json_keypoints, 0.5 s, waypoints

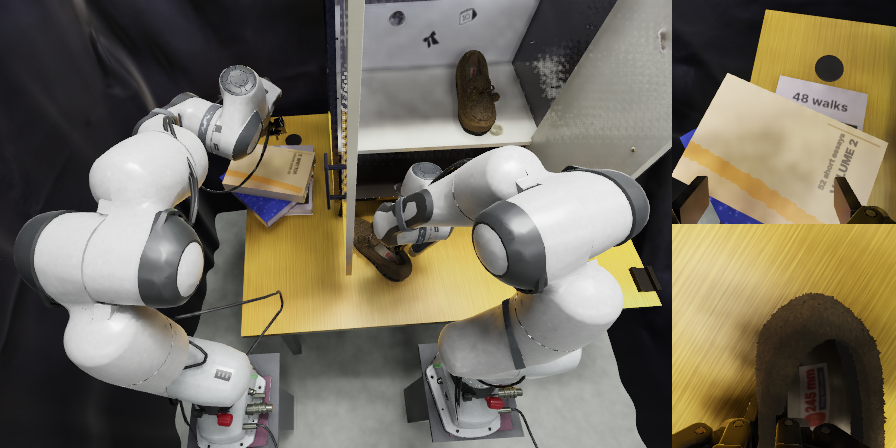R 347 -181 52, -11 9 -99, -53 84 13, 14. L 609 198 274, 37 7 -93, 17 -99 0, 88. Camera -124 8 1118, 47 -1 -88, -6 -100 -2
{"right": {"points": [360.9, -191.5, 170.3, 356.2, -195.4, 49.3, 338.1, -167.1, 53.8]}, "left": {"points": [564.6, 189.6, 384.7, 618.5, 144.4, 273.5, 600.1, 250.6, 273.6]}}

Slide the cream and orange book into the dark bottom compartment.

{"right": {"points": [363.0, -191.7, 189.8, 354.4, -189.4, 69.8, 343.7, -172.7, 72.5]}, "left": {"points": [564.6, 189.8, 384.6, 618.5, 144.4, 273.5, 600.0, 250.7, 273.5]}}
